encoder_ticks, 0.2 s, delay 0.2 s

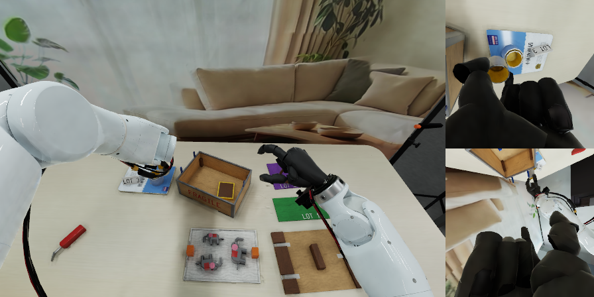R joints -95 -62 88 -103 -39 -37 -3, 448 -118 284, 8 97 -25, -90 -4 -43, 54, tips -20 -119 200, -16 -184 196, -20 -127 109, -5 -129 101, 11 -125 93. L joints -11 -87 77 -63 -67 28 -2, 591 234 106, -10 -12 -99, 70 70 -16, 34, tips -27 112 192, -28 157 186, -33 122 110, -15 126 104, -3 128 97. Camera 82 -11 704, 72 1 -70, 0 -100 -1
968,1337,3047,873,1608,1627,2017,54,-20,-119,200,-16,-184,196,-20,-127,109,-5,-129,101,11,-125,93,1918,1058,2922,1332,1285,2369,2024,34,-27,112,192,-28,157,186,-33,122,110,-15,126,104,-3,128,97

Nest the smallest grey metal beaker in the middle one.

968,1337,3047,873,1608,1627,2017,57,-20,-119,200,-16,-183,196,-20,-127,109,-5,-129,101,11,-125,92,1924,1061,2924,1335,1284,2376,2032,19,-27,112,192,-29,158,187,-33,122,110,-15,126,104,-3,128,97
